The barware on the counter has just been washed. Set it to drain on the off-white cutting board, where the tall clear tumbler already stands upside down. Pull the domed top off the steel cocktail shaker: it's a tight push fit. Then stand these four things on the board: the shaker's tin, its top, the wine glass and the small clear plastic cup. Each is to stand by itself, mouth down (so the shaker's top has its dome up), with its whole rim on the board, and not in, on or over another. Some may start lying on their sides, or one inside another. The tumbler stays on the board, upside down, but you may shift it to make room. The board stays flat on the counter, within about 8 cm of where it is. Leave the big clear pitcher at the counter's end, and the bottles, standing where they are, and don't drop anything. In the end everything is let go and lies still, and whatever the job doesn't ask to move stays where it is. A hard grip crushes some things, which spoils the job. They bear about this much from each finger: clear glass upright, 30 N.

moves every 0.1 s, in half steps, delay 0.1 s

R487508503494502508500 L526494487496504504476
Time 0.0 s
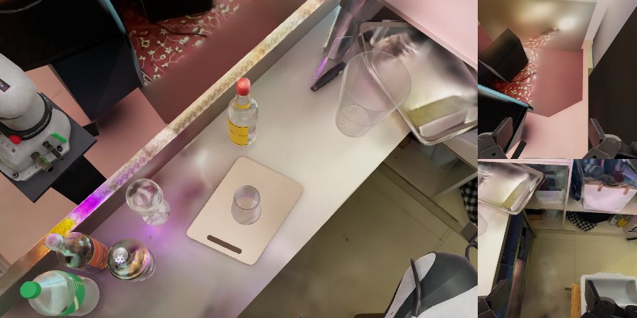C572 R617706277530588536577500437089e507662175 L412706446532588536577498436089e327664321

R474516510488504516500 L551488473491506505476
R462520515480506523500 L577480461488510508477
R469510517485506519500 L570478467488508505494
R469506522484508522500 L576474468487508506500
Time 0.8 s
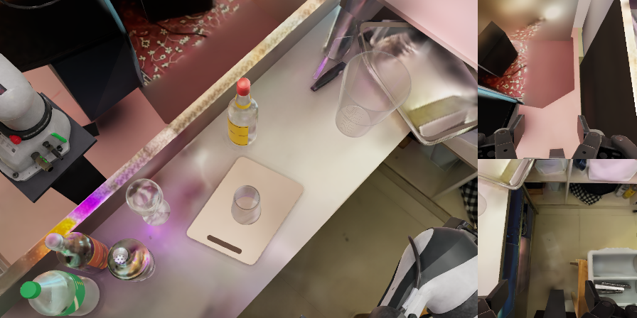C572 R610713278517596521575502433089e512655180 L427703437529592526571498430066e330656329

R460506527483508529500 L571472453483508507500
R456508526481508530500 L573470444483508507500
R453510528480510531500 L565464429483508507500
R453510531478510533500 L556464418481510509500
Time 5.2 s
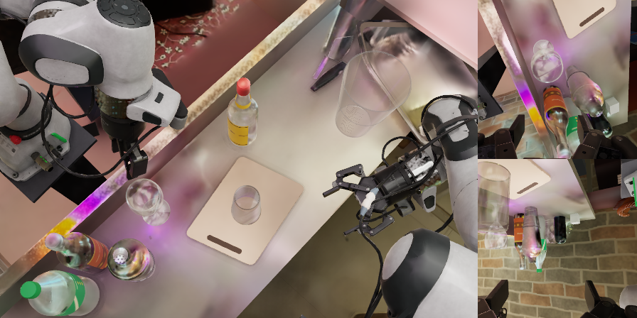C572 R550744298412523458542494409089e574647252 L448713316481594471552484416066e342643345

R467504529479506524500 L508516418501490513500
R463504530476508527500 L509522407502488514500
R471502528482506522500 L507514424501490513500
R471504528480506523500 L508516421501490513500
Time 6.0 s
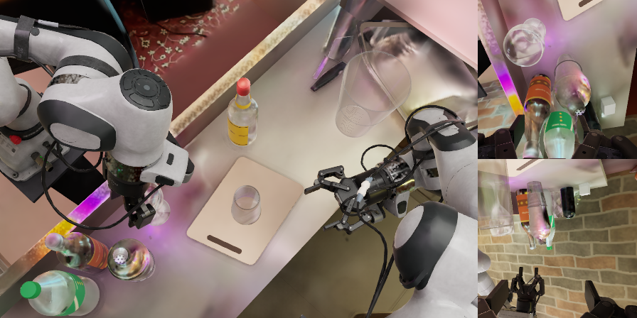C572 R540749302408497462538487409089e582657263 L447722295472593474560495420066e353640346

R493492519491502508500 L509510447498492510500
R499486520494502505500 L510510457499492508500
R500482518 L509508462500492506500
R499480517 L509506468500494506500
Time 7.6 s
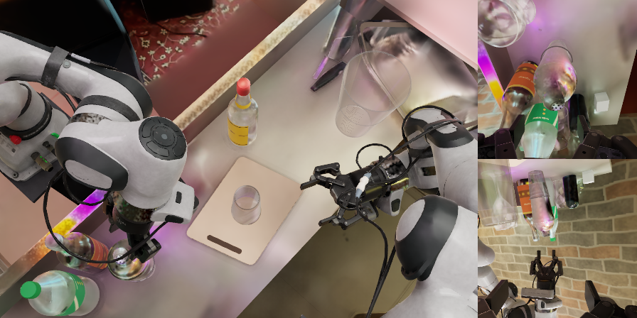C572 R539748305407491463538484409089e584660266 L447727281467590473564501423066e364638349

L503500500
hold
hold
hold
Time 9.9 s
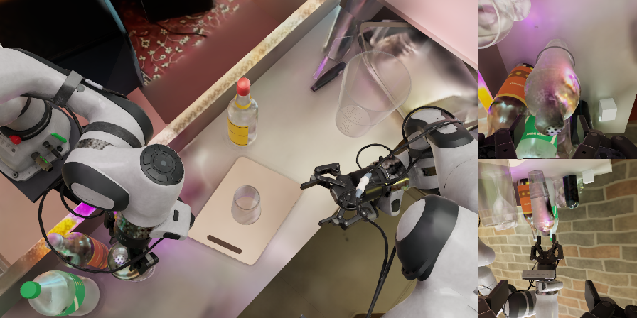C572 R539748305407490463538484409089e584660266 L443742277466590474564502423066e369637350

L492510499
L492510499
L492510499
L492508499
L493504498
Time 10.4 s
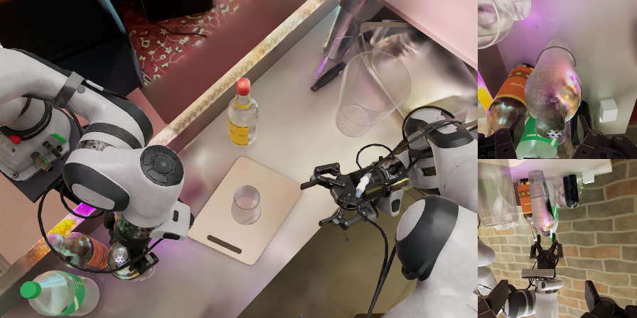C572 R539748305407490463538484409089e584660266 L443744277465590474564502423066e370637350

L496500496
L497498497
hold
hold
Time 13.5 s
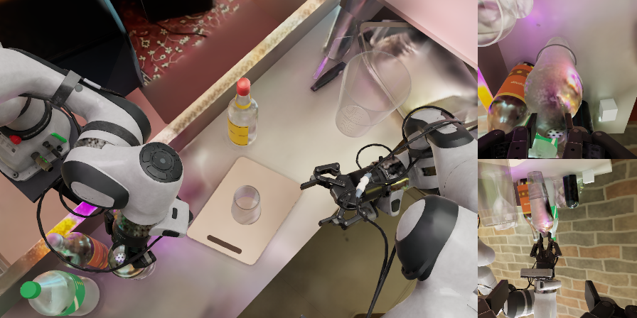C572 R539748305407490463538484409089e584660266 L442742278465590473565502424036e368637350

L496456490
L495472488
L494482490
L494484490
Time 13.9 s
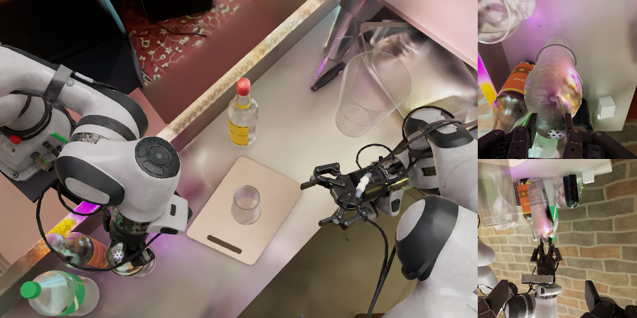C572 R539748305407490463538484409089e584660266 L443738278466590473565502424036e365638349

L494484490
L496486490
L498490491
L499494496
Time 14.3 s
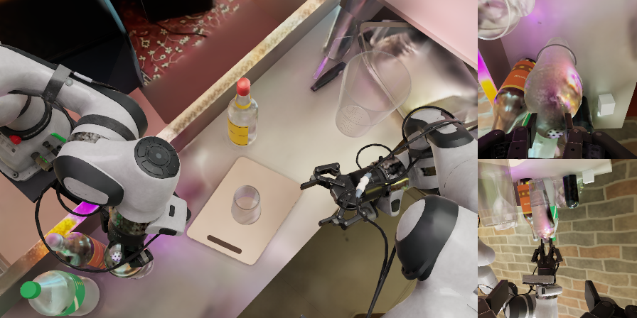C572 R539748305407490463538484409089e584660266 L442737277465590473565502424036e365638349

hold
hold
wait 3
R481512479503502497500 L500508500
R463522458504506496500 L500514500
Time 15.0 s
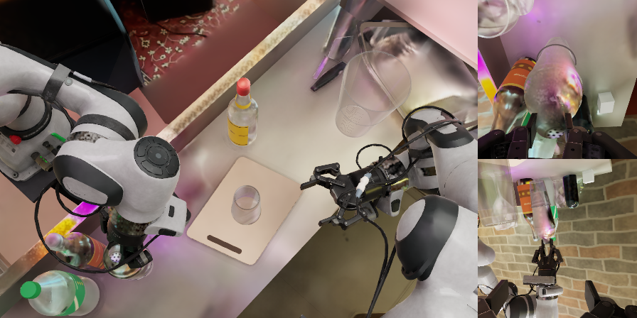C572 R539748304407490463538484409089e584660266 L442736277465590473565502424036e365638349

R446530439505508493500 L500520500
R454522448503508492500 L500520500
R448520444505508490500 L501524499
R445520444508510488500 L503528497
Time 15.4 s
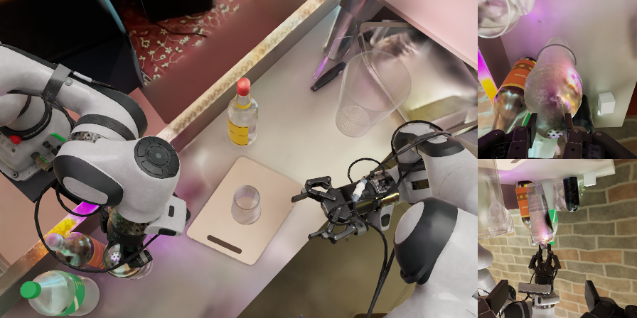C572 R533753297407490466535485408089e583658264 L442736277465590473565502424036e365638349

R440526438509510486500 L503532497
R453518450506508489500 L503530495
R451520447505508488500 L503530495
R447522446507508486500 L503530495
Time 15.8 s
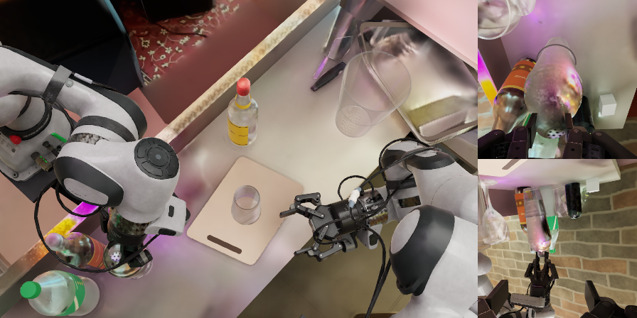C572 R526756289405494470531487406089e580654261 L442738278465590473565502424036e365638349

R440528438509510486500 L506532495
R452520452508506488500 L504528496
R446520451508506488500 L504526496
R440524454508508488500 L506526498
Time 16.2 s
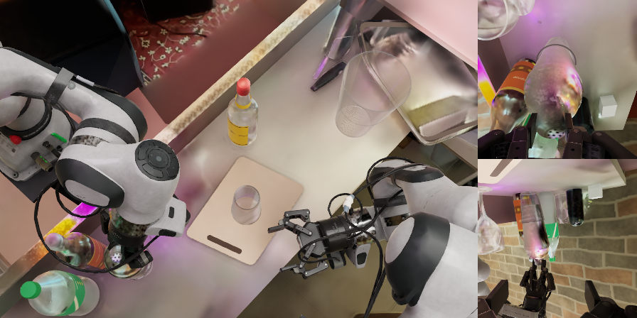C572 R519760281404497474526488404089e577651258 L441740277465590473565502424036e366637349

R435526453509508486500 L506526498
R422526460509508486500 L506524498
R413524471508508485500 L506522498
R413520481508508485500 L506518498
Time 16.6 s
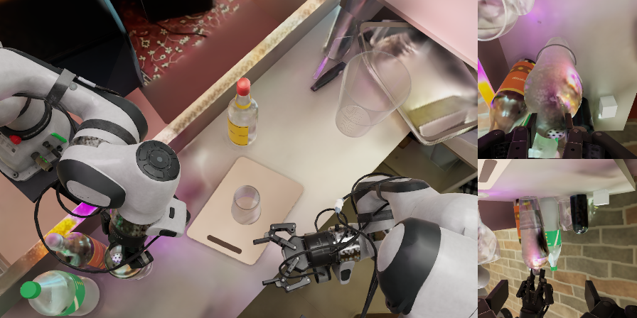C572 R509764275402500479520489403089e573649257 L441741277465589472565502424036e367637349

R410518489510506484500 L506518498
R409516497511506485500 L504516499
R409516503511506485500 L504512502
R435512502509502486500 L505506506
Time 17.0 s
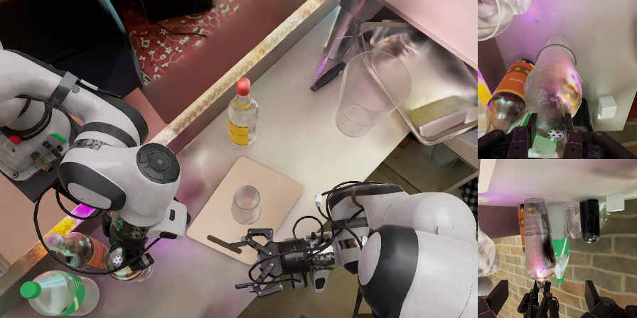C572 R494767274401505485514491401089e567647257 L442743276465589472565501424036e368637350

R435512502508502488500 L505502506
R429512507509506489500 L504498504
R417514509511508488500
R436510500509502489500 L501496499
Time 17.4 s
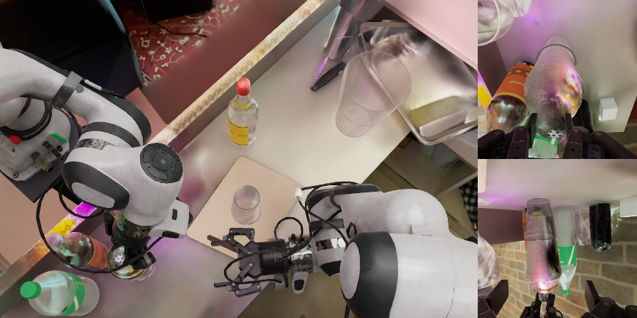C572 R483769275401509490510493401089e561646257 L442744277465589472565502424036e369637350

R433510500509502489500 L500496497
R429510507509504489500 L501496499
R421512511509506489500 L501496499
R433508503509502492500 L501496499
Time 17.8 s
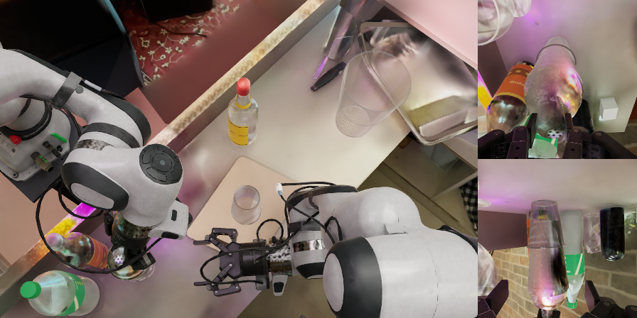C572 R472771276401513494506495400089e556646258 L442744277465589472564502423036e369637350

R439506501509500492500
R447506507507502493500
R451506511507502493500
R455504510506502495500
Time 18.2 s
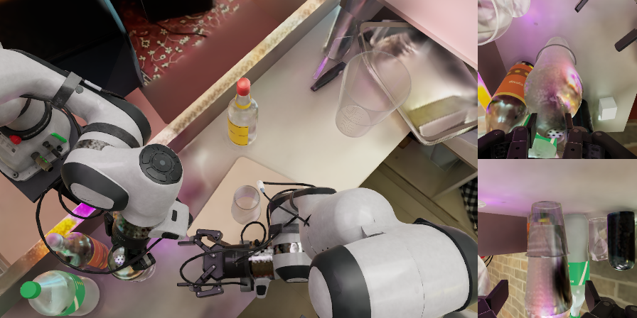C572 R464773276401516496503497400089e552646258 L442743277465590472564501423036e369637350

R458502510506500498500
R462500512506500498500
R464500513506500498500
R464502516
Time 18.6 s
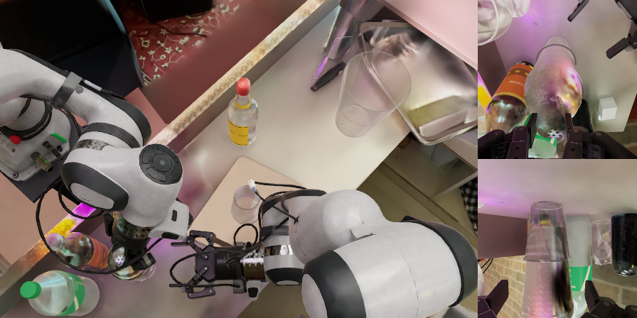C572 R460774275402518498501498400089e549645258 L442743277465590472564501423036e369637350

R462500515
R462500515
R467500514
R472500514
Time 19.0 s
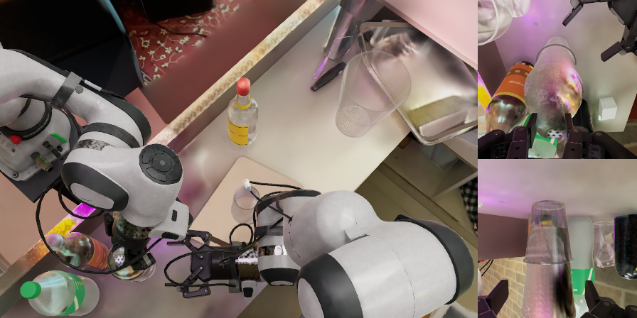C572 R457774276402519499501499400089e548645258 L442743277465590472564501423036e369637350

R477500513
R479500513
R479500513
R479500513
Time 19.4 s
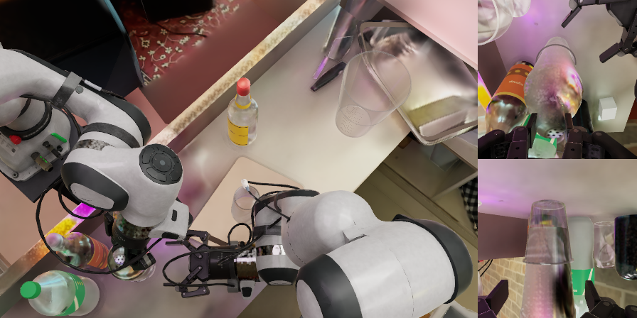C572 R457774276402519499501499400089e548645258 L442743277465590472565501424036e369637350

R480502510
R484502506
R491504502
R499504501
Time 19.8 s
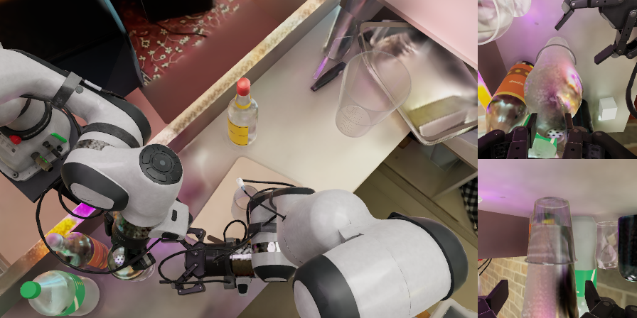C572 R454774277402519498502500400089e547646259 L442743277465589472565502424036e369637350

hold
R504500502
R504500502
R505498503
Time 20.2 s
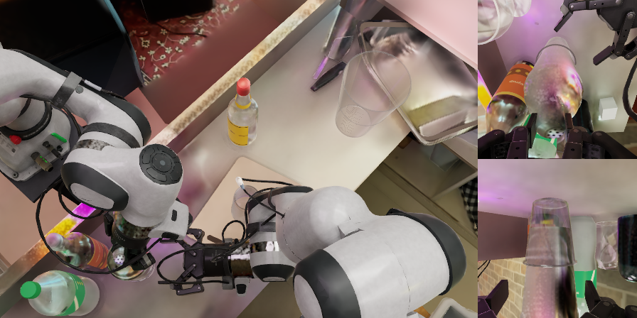C572 R454774277402519498502500400089e547647260 L442743277465589472565502424036e369637350

R505498503
R505498503
R504498502
hold
hold
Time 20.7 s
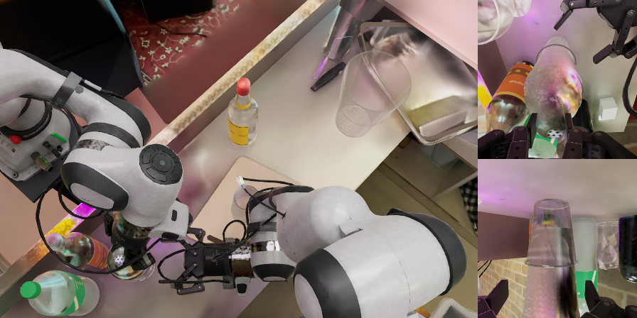C572 R454774277402519498502500400089e547647260 L442743277465589472565502424036e369637350

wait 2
R500498497
R483498496504500499500
R466496495507500499500
R449498494510498499500
R437500489510496499500
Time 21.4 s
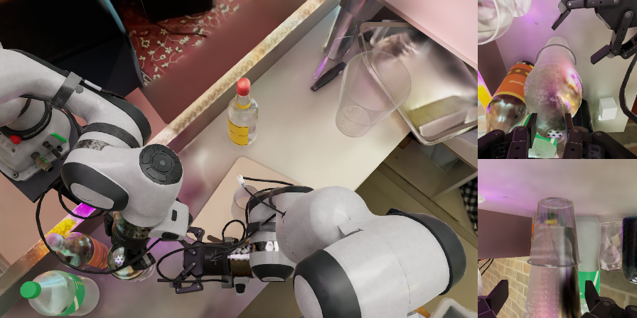C572 R453774278402518500500502400089e547647260 L442743277465589472565502424036e369637350

R431502492509494498500
R428506491509494498500
R435508496507494499500
R441512499507496499500
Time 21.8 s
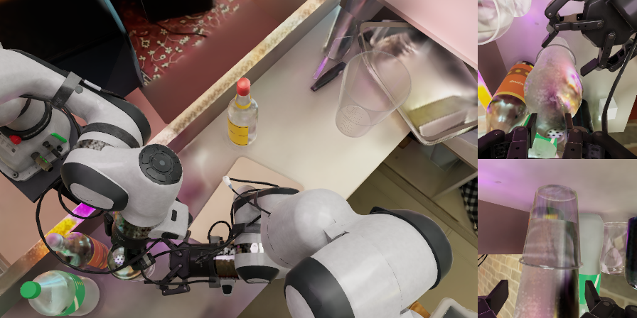C572 R445773277402519499502508400089e543647260 L442743277465590472565502424036e369637350

R454514506
R463518509
R473516505
R479514503
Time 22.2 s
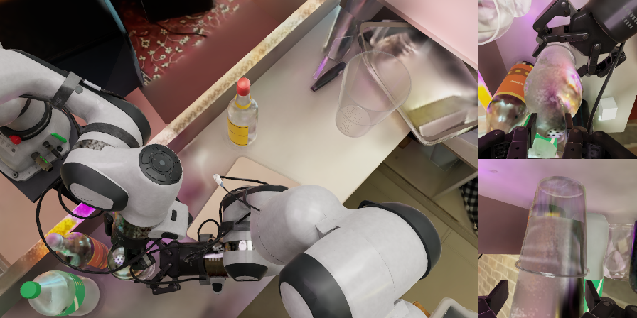C572 R440773278402518499503511401089e542648262 L442743277465590472565502424036e369637350

R484512500 L499494501
R486510499 L499488501
R487508498 L500480500
R487506498 L503472500
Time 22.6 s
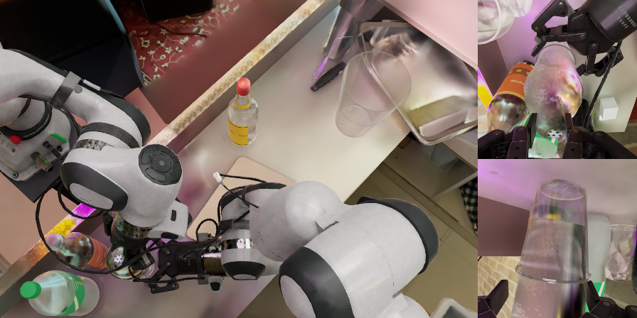C572 R439774278402518499503510401089e542649264 L442743277465590473564502423036e368637350

R490504498 L503464500
R496504498 L503462500
R500504497 L504462499
L503468497
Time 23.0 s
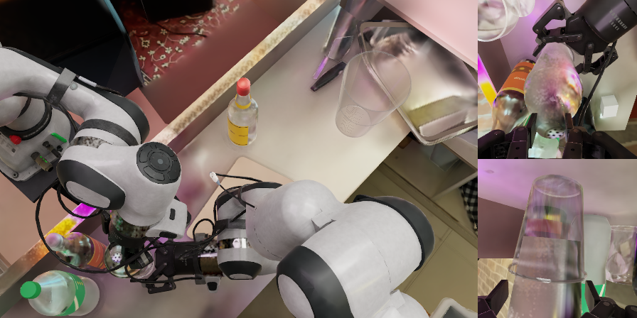C572 R437775278402519498504510401089e541650265 L442739277465590474564503423036e366637349

L500474494
L500476494
R503498503 L499476493
L499474493
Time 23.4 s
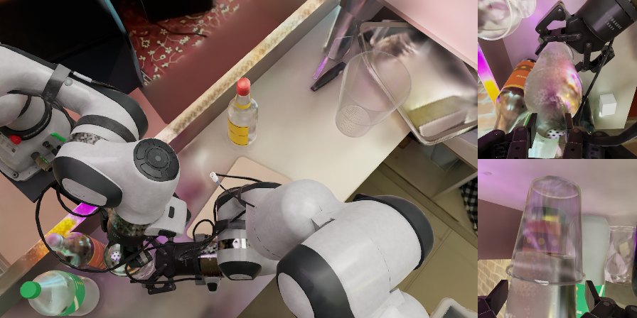C572 R437775278402519498504510401089e541650265 L442735278465590475564503423036e365638348

L499478493
L499484493
L499490493
L496494493
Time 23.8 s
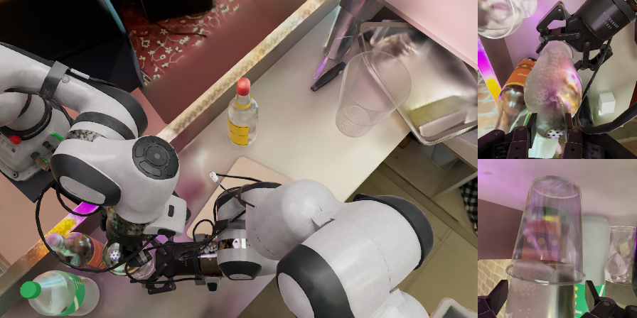C572 R437775278402519498504510401089e541650265 L442733278465590475564503423036e364638348

L496494493
L496496493
L496498493
L498500494
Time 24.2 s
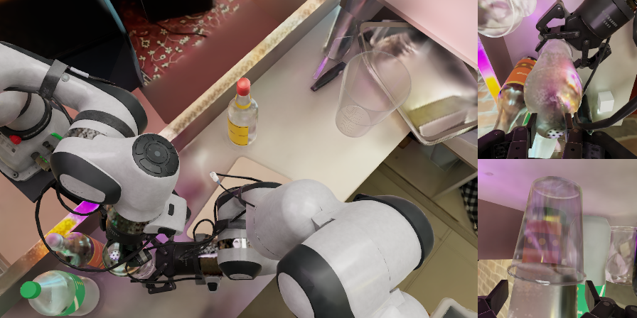C572 R437775278402519498504510401089e541650265 L443732277465590474564502424036e364638348

L497502497
L497504500
L499506501
L499506501
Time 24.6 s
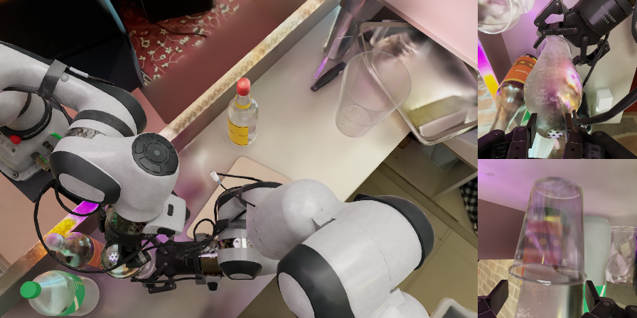C572 R437775278402519499503510401089e541650265 L442732277465590472565502424036e364638349

L501504501
hold
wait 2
R530494498
R560488498
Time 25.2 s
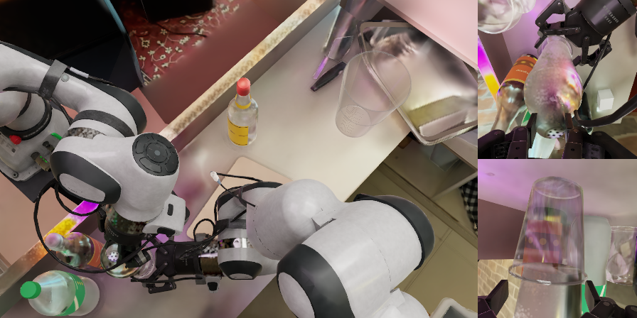C572 R437775278402519499503510401089e542650265 L442732277465589473565502424036e364638349

R570488497
R590480490499498499500
R599474482497494500500
R594470476496492498500
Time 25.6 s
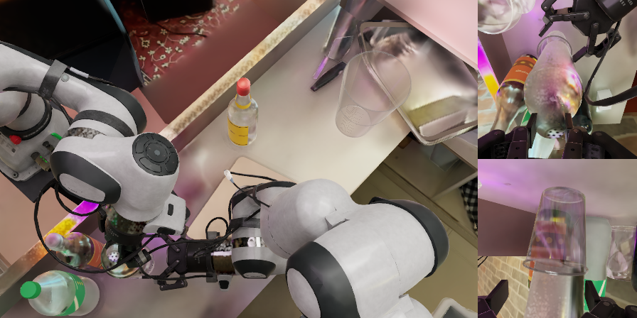C572 R445774280402517500502511401089e545649263 L442732277465590472565502424036e364638349

R595462472492490499500
R596458466489488499500
R599454464487486501500
R575464471490490498500
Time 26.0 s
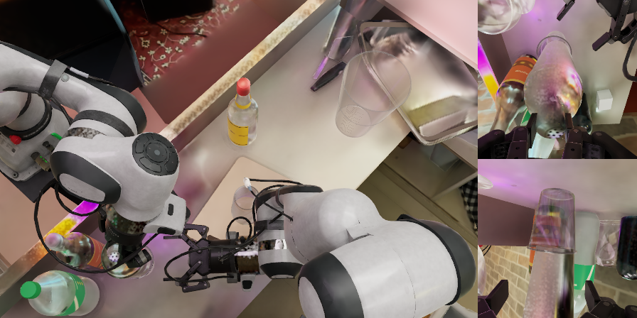C572 R458770278401515496505509401089e549645257 L442732277465590472565502424036e364638349

R577464475490490498500 L501478501
R579464475489488499500 L503456500
R592460477487486501500 L504434502
R573470486489490499500 L501440501
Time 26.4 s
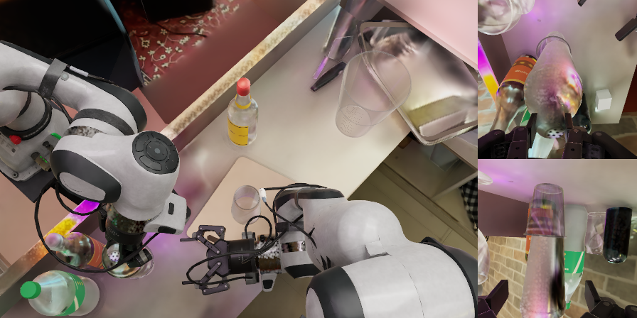C572 R469765276401512491510506401089e551642251 L443730277465590472565501424036e363638349

R575472498489492499500 L514442507499506499490
R578474503487488501500 L525450510497508497490
R587472511486486502500 L536450516496512496490
R568478517489490499500 L530462519497512497490
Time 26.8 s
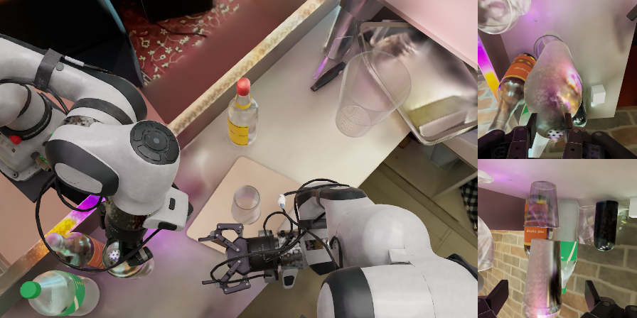C572 R480761276401510487513503401089e555641248 L445723277467590471564498423036e363638349

R569482530489490499500 L547470526496516496490
R571482528487488501500 L565480531493522495490
R581482535486484502500 L581484535490526495490
R569488533487488503500 L574486526490520498490
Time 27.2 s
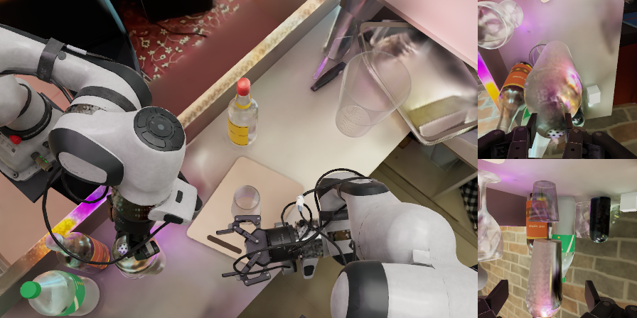C572 R490758280402508483517501401089e558641248 L451719280470591471558493419036e365637350

R570492537486488505500 L582488523487522498490
R574494536484488506500 L588488524486524496490
R583492539483486507500 L598488526486526493490
R570496534484488506500 L581488519489520496490
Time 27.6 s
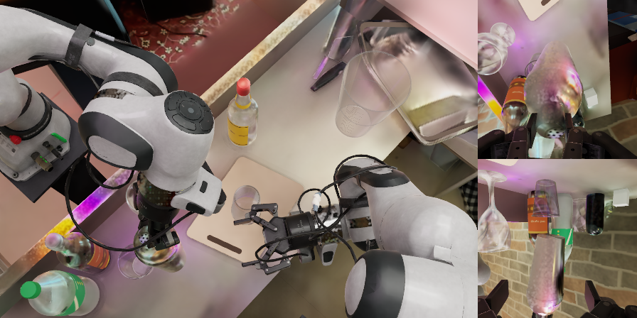C572 R500755285402506479521498402089e563642249 L462718284471591469549486414036e374637354

R573498537484488506500 L584488519492520497490
R577498536484486506500 L588488521495522494490
R585494539484484506500 L599488524496526493490
R573498534486486505500 L583488515495520494490
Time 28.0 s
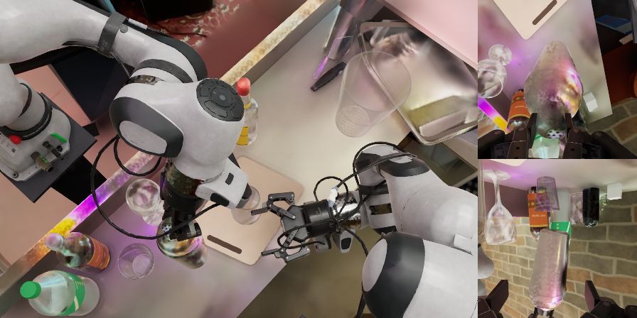C572 R510752290403502476524495403089e569646254 L473717288472591470539482410036e385638360

R577500536484486503500 L584490514499522496490
R580500536484484503500 L587492517505522493490
R588498539484484503500 L594490521509526492490
R574502533486486502500 L578488516507520496490
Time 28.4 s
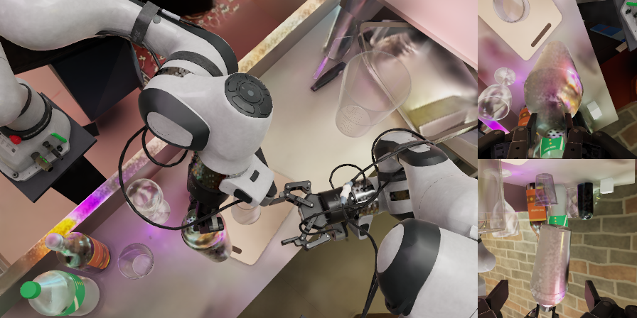C572 R521750296404498471529493405089e574649257 L484717292475593474529482406036e396641365

R579502535484486503500 L583490518507520496490
R581502535484484503500 L591492524509520495490
R587502538484484503500 L596494527512520492490
R576506534486486502500 L584496522509518495490
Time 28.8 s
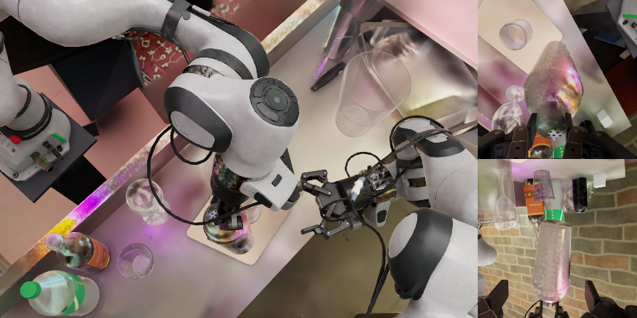C572 R531747301406494468533490406089e579654261 L494715295478596482518486403036e406645367

R554512522487488501500 L577498520507516496490
R532516509489490499500 L570500521506514498490
R517516501490490498500 L565502522507512496490
R513516497492492497500 L558502521506510498490
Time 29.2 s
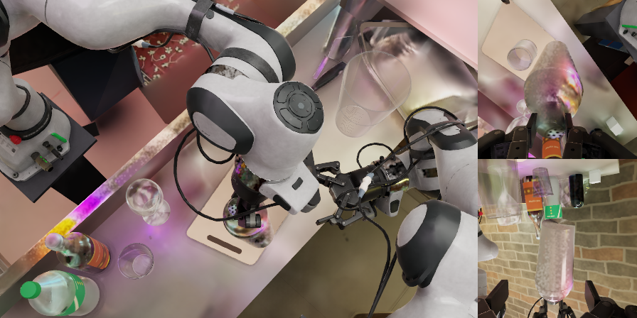C572 R538746305406491466535489407089e583658264 L503714297480597487509489401036e414650366

R510514496493492495500 L551504519506508498490
R510514496493492495500 L544504517504506499490
R509512498495494497500 L541506517504506499490
R506508500496496498500 L540508518504506499490
